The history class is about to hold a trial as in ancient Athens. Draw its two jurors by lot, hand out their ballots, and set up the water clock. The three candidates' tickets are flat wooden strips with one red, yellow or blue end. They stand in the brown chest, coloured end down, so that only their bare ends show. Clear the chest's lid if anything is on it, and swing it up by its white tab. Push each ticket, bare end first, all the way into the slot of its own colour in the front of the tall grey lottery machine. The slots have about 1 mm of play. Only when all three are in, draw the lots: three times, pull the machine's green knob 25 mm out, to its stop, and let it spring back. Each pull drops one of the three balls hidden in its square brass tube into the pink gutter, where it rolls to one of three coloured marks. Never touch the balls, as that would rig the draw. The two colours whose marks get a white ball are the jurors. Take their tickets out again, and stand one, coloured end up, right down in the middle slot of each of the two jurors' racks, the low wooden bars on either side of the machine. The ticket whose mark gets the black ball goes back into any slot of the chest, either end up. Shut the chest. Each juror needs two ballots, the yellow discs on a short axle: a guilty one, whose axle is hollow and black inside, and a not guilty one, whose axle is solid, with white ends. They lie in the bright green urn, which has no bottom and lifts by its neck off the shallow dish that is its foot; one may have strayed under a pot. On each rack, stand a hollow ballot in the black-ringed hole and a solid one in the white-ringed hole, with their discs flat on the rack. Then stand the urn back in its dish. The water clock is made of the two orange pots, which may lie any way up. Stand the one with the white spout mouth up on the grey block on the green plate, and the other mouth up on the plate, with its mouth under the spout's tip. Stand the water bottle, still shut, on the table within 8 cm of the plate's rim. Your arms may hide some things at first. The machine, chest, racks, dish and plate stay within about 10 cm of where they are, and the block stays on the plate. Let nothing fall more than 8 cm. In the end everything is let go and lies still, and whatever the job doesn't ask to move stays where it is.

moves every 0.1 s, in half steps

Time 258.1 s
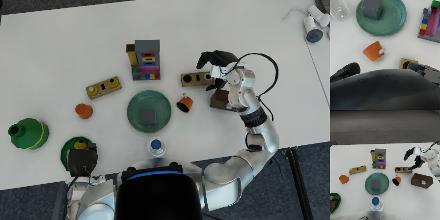C573 R533641324445582482470501595071e569627269 L428672260468594512534500594027e447631192

L498512500498500500505
L500504500500500500505
L500502500500500500505
L498502500500500500479
L498500500500500500479
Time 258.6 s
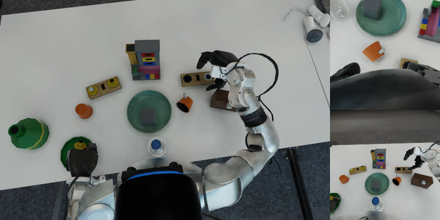C573 R533641324445582482470501595071e569627269 L428674260468594511533500594021e447631193

L500500500500500500486
L500500502500500500495
L500500502500500500495
L500500500500500500495
L500480500500500500504
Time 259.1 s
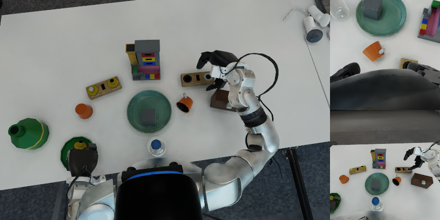C573 R533641324445582482470501595071e569627269 L428674260468594511533500594017e447632193

L500460500
L500444502
L500440502
L500460502
L500480502
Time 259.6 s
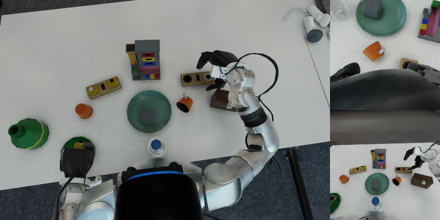C573 R533641324445582482470501595071e569627269 L428664260467594511534501594017e445625191

L500494502
hold
hold
L510486524496502493500
L523476550491506488500
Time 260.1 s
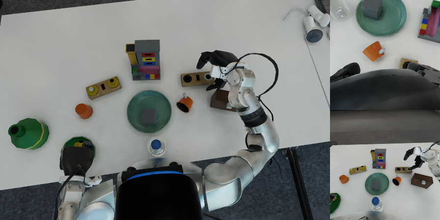C573 R533641324445582482470501595071e569627269 L429663263469595510535502594017e442626193

L521478544493506489500
L525480541491504488500
L527478549490504486500
L527478549492506485500
L531488544487506483500
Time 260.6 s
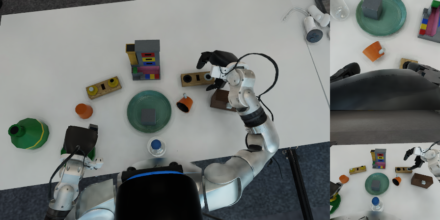C573 R533641324445582482470501595071e569627269 L435657274478597507541503591017e431631206

L537490549485508481500
L538488554485510481500e466530589
L539496550481508480500e477530592
L544500553480510478500
L543502547481512480500
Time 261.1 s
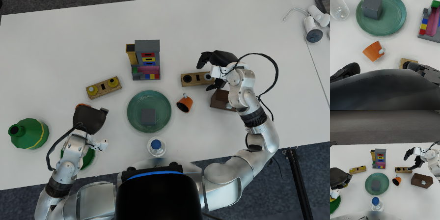C573 R533641324445582482470501595071e569627269 L443654286491600500549504587017e424637224

L543506547479512481500
L546504552479512481500
L543504549483510482500
L545508547481512480500
L547506550480514478500
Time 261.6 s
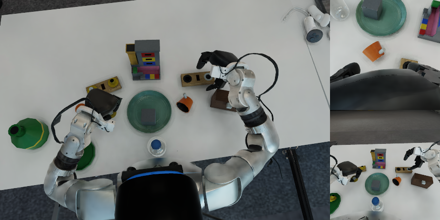C573 R533641324445582482470501595071e569627269 L455654298508599486560507580017e426639244

L543502547485512483500
L544506545485512483500
L549506550485514481500
L544502545487512483500
L546506544487514481500
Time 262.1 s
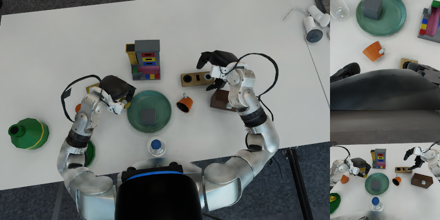C573 R533641324445582482470501595071e569627269 L466657307520594472568507573017e432640257

L555510546486516479500
L547506540489514482500
L541514525490510484500
L539516517494510485500
L542514519494510485500
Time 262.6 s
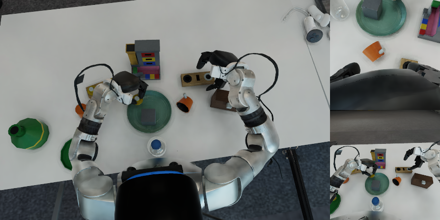C573 R533641324445582482470501595071e569627269 L476662312530587460575505566017e439641264

L533506517497510488500
L524506515500508492500
L515504513502506493500
L513502511505504495500
L513498511505504497500
